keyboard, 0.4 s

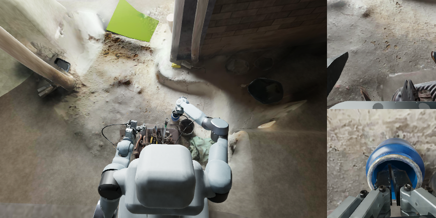R 101 1481 489, -12 99 5, 92 13 -37, 5. L -193 1302 391, 14 60 79, 98 1 -18, 101. Camera 1533, 0 94 35, 100 0 0

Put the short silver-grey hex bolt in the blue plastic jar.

R> f1 z15
